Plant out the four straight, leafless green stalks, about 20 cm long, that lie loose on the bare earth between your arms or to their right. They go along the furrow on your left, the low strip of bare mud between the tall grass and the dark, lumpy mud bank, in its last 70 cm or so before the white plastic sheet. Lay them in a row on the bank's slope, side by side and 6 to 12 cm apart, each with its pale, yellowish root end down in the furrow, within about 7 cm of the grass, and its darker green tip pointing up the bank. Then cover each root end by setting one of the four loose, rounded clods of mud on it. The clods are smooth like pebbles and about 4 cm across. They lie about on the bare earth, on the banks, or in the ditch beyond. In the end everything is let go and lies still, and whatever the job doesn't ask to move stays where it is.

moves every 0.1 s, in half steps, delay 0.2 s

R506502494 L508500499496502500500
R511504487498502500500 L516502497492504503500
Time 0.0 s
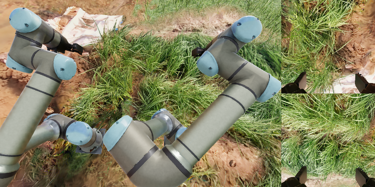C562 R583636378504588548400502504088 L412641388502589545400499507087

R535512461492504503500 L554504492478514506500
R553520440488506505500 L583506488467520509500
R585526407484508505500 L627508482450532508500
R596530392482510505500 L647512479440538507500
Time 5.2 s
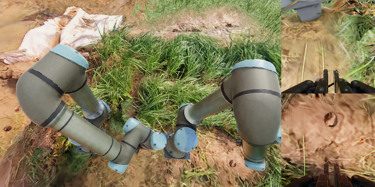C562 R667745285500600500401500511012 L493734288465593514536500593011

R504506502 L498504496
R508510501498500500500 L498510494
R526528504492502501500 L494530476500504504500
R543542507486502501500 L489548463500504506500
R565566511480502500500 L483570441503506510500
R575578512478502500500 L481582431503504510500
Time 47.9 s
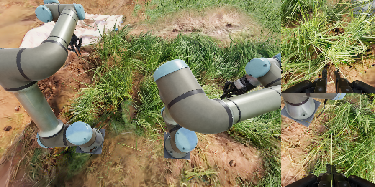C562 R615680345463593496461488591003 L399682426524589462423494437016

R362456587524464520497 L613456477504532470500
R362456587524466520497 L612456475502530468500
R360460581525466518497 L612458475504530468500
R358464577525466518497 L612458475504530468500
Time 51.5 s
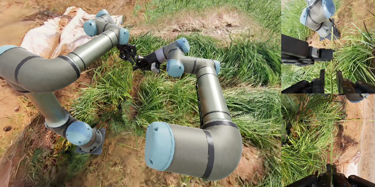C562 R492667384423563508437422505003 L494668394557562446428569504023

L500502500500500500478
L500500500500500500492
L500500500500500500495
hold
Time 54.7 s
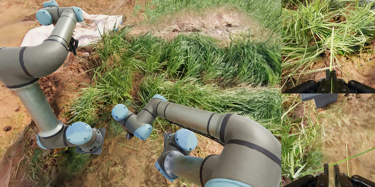C562 R494730301521597492466500406012 L382697435513594467441481421004

L465658539509456533496
L467658539509458533496
L470634532506468524496
L476612528505476518496
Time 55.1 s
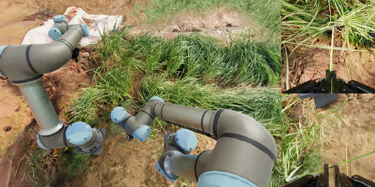C562 R495732300523597492467500405012 L375721441502596474467476409004

L485570515503490508496
L490544507500494504496
L498514502
L498508502
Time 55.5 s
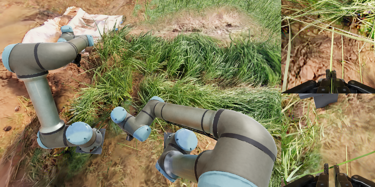C562 R495732300523597492467500405012 L371739446496597476482476405004

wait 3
R498506498 L500506500
R496510494 L502512498
R489534483502498500500 L504536498
R484552471504498500500 L506556496
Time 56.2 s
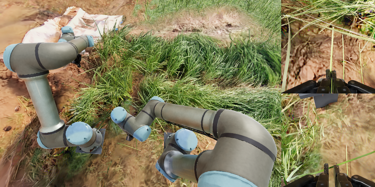C562 R495733300523597492467500405012 L371741446496597476482476405004

R477580456506498500500 L510582497500498502496
R474590448506500500500 L512592495
R472596446506500498500 L512590495
R474592448506500498500 L508576495
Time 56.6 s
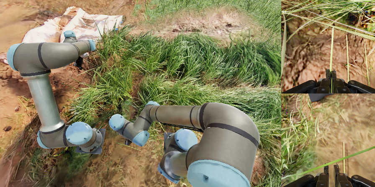C562 R491745293522597496468503405012 L372753445495597476483476404004

R479572460 L506554498
R484552471504500500500 L502540498
R491524487 L502524498
R495512492 L502518498
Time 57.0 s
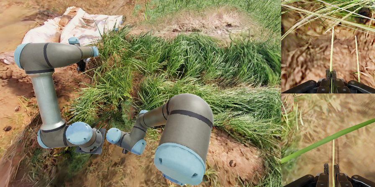C562 R487759285523597499468506405012 L373764445495597476483476404003

L502512498
L500512500
L500510500
L500506500
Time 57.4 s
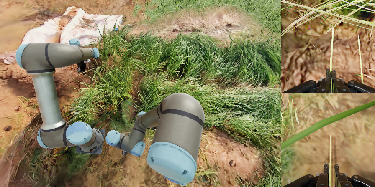C562 R486760284524597499468507405012 L373767445495597476483476404003

L500502500500500500514
L500502500500500500512
L500502500500500500512
hold
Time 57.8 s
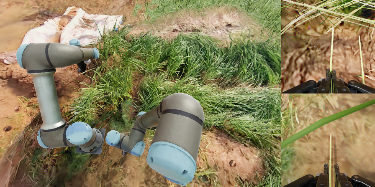C562 R486760284524597499468507405012 L373767445495597476483476404014

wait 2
R500502500 L500498500
R502506500 L500494502
R508516499496500500500 L500478506
R516524499494500500500 L501462510
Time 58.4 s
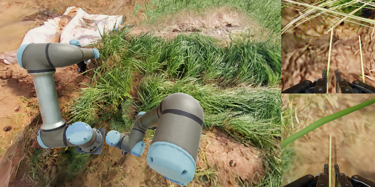C562 R486760284523597499468507405012 L373768445495597476483475404015

R518532499492500501500 L500432520
R518534499492500501500 L498414526
R512530499 L495396535
R508522499 L493390537
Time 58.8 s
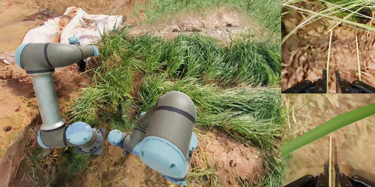C562 R488765284523597495469503405012 L373758448495597476483475405015

R502514500 L491398533
R502510500 L492412529
R502508502 L493444517
R502506500 L497464512
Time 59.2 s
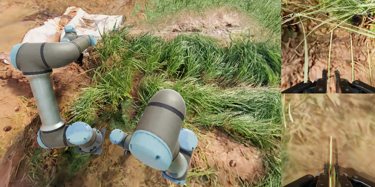C562 R489768284523597494468502405012 L372741453495597476483475405015

R502504500 L496486502
R502502500 L498490502
R502502500500502500488 L498496500
R502502500500502500488 L500496500
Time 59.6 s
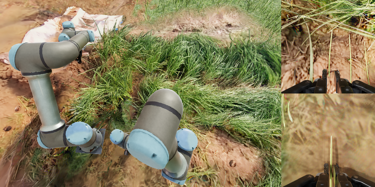C562 R489769284523597494468502405012 L371737455495597476483475405015

R502502500500500500488 L500496500
L500496500
hold
hold
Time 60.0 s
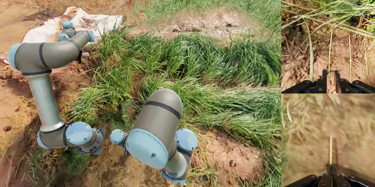C562 R489769284523597494468502405003 L371737455495597476483476404015

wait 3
R500498500
R500488500
R502480500
R500452500
R500430502
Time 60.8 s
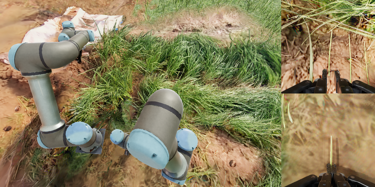C562 R489768284523597494468502405003 L371736455495597476483476404015

R499394508
R499378514
R500376522
R502386526
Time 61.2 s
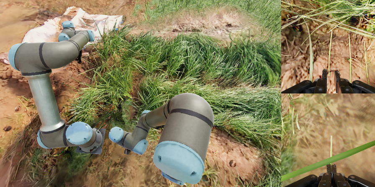C562 R490752285523597494468501405003 L371736455495597476483476404015

R502420522
R499448514
R498480506
R496490504
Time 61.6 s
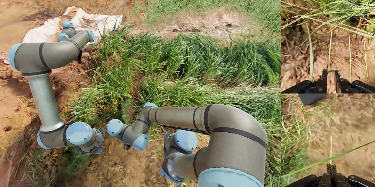C562 R491736288523597494468501405003 L371736455495597476483476404015

hold
hold
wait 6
R500492502 L502492496
R500484506500502502498 L502484494
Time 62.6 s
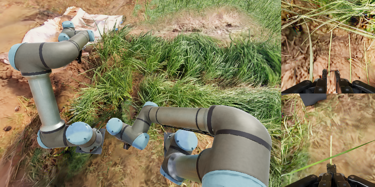C562 R491735289523597494468502405002 L371736455495597476483476404015

R501450518500508506498 L510452477500504496500
R502422528501514512498 L515426467497510492500
R499380542500526522498 L526388446495522482500
R500362548498534528498 L529370440492532477500
R498346554495544537498 L533354433492542469500
